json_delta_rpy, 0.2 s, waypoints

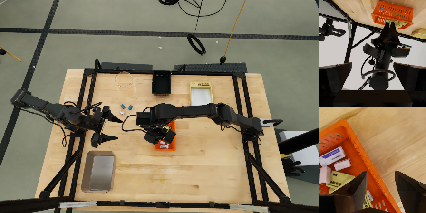R -40 54 83, -10 17 -98, 48 87 10, 31. L -57 211 200, -15 -97 -21, 96 -10 -25, 80. Camera -295 25 1009, 40 0 -92, 2 -100 0

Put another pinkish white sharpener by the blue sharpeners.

{"right": {"position": {"x": -11.6, "y": -26.1, "z": 3.1}, "rotation": {"roll": -4.2, "pitch": -0.6, "yaw": 10.3}, "grip": 0.41}, "left": {"position": {"x": -0.2, "y": 0.0, "z": 0.1}}}
